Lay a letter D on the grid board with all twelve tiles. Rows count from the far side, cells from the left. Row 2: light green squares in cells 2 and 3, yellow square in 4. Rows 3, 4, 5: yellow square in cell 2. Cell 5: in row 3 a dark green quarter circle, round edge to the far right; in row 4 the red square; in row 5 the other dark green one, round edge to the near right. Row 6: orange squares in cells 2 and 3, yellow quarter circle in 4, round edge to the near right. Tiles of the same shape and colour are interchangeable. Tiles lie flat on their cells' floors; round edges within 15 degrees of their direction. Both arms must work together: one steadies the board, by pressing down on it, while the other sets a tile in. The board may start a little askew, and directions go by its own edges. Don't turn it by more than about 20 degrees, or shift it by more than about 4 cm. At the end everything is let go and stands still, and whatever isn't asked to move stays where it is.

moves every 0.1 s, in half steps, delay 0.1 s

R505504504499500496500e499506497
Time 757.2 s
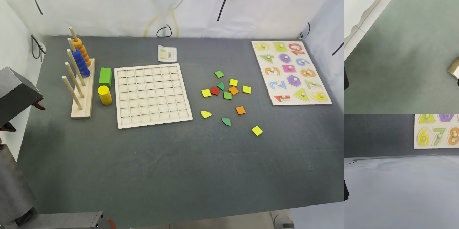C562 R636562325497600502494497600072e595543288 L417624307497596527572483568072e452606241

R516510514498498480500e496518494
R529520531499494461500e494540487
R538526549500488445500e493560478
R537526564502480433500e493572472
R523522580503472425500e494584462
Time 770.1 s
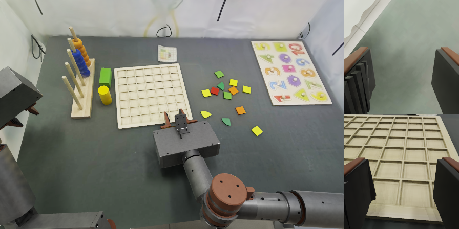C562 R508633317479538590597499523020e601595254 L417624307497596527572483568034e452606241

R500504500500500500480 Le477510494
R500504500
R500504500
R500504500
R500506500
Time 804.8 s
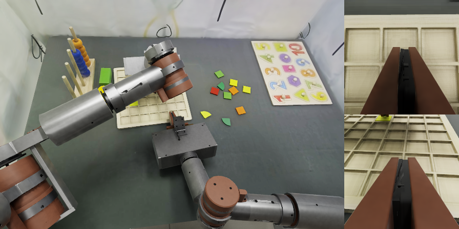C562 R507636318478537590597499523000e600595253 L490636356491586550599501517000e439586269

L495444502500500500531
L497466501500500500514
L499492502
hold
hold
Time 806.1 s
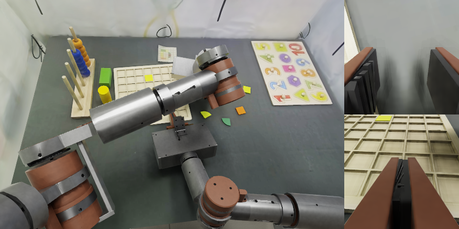C562 R507636318478537590597499523000e600595253 L538635347513586549597499475031e460580269

L555496481500512500500e532488494
L510498497
hold
hold
hold
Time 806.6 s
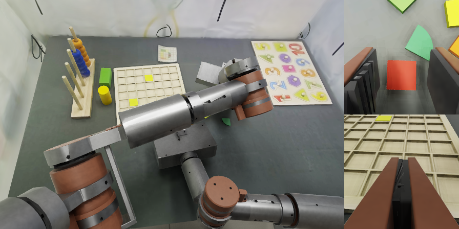C562 R507636318478537590597499523000e600595253 L545635345516586548595500469031e468577268

L502508501e498502499
L498522506500504500500e498504499
L495526507e496506499
L497514501e499502497
hold
hold
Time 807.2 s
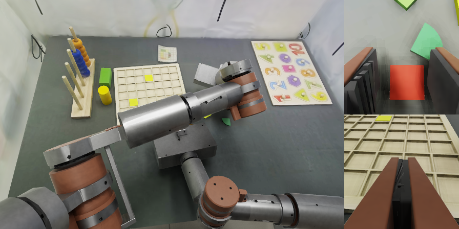C562 R507636318478537590597499523000e600595253 L544638346516586548595500468031e468577268

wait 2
L501502498
L503504499
L503504499
hold
L501502498
L500504500
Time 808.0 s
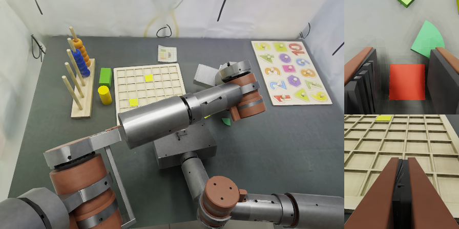C562 R507636318478537590597499523000e600595253 L544639346516586548595500468031e468577268

L500504500
L500504500
L500504500
L501504498
L501504498
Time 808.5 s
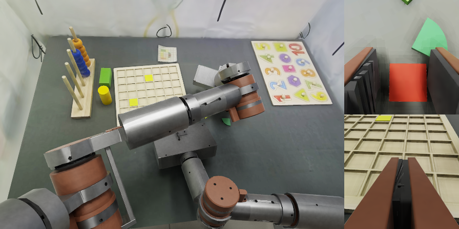C562 R507636318478537590597499523000e600595253 L544640346516586548595500468031e468577267

L500504500
L500500500
L500500500
hold
L501498498
L499498497
hold
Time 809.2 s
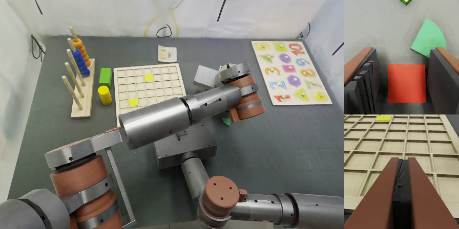C562 R507636318478537590597499523000e600595253 L545640346517586548595500468031e468578267

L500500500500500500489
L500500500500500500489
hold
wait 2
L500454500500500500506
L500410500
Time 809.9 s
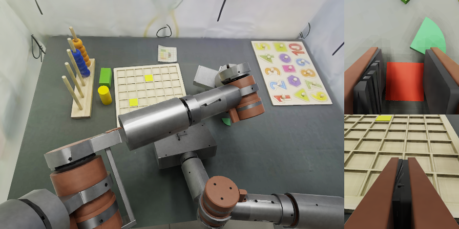C562 R507636318478537590597499523000e600595253 L544637345516587547595500468025e468577268

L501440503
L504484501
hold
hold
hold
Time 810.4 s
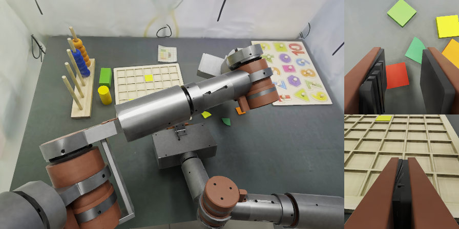C562 R507636318478537590597499523000e600595253 L545628346517586549595500468021e467574270

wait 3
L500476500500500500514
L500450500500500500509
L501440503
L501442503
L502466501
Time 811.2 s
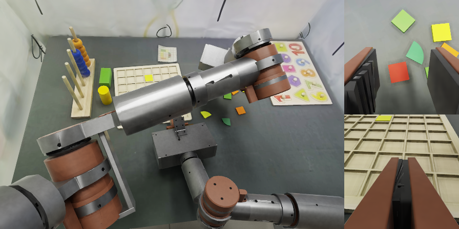C562 R507636318478537590597499523000e600595253 L544618346516586548595500468031e467572271

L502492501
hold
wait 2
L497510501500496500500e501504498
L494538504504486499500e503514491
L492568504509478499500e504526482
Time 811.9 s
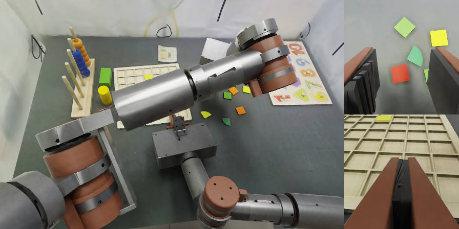C562 R507636318478537590597499523000e600595253 L544619347514585551596500473031e468572271

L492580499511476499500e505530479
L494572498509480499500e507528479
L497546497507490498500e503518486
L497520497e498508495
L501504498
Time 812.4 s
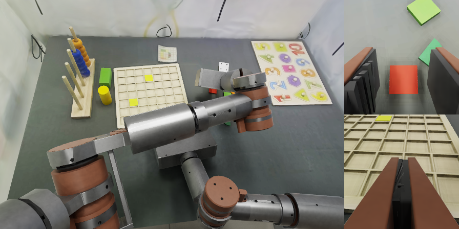C562 R507636318478537590597499523000e600595253 L543634346508581558599500487031e469577267

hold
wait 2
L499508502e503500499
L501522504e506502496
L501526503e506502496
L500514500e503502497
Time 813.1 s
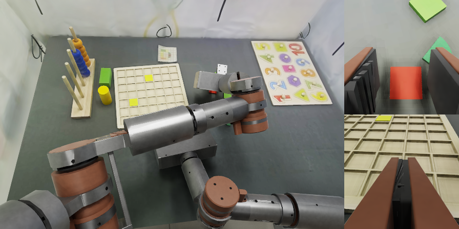C562 R507636318478537590597499523000e600595253 L543638347508581558599499487031e469578267

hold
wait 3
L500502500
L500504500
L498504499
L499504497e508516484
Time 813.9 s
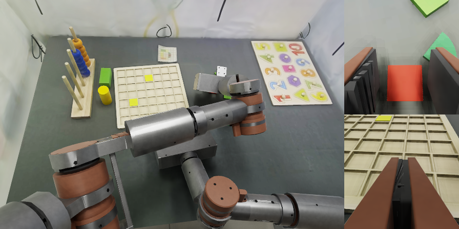C562 R507636318478537590597499523000e600595253 L543639347508581558599500487031e469578266

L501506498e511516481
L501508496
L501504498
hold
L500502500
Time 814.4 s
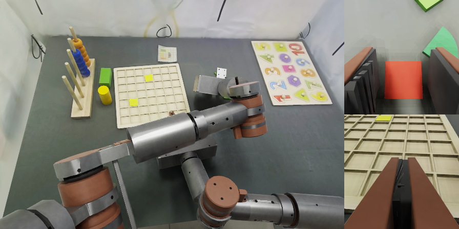C562 R507636318478537590597499523000e600595253 L543639347508581558599500487031e470580264

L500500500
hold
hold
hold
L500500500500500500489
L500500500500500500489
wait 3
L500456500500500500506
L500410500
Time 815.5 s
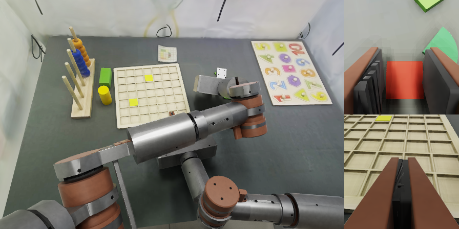C562 R507636318478537590597499523000e600595253 L542637346507582557599500487025e470580264

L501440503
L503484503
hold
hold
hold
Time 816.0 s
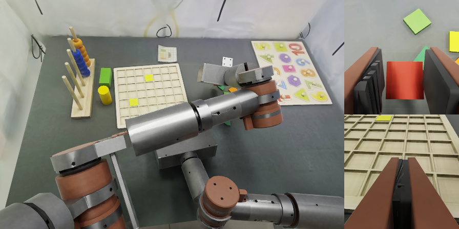C562 R507636318478537590597499523000e600595253 L544628347508581558599499486025e467580266

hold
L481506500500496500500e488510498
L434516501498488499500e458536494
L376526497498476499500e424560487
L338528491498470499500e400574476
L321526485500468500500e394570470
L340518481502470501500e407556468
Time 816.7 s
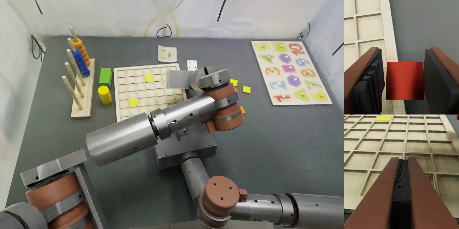C562 R507636318478537590597499523000e600595253 L510633345496581558600499508025e453591262

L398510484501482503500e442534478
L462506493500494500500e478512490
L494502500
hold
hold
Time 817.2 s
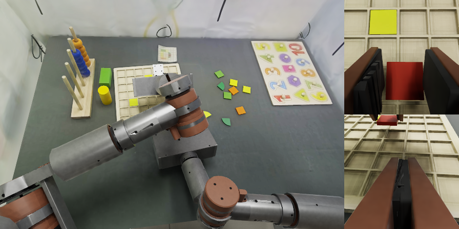C562 R507636318478537590597499523000e600595253 L497635343490581558599500517025e442597259

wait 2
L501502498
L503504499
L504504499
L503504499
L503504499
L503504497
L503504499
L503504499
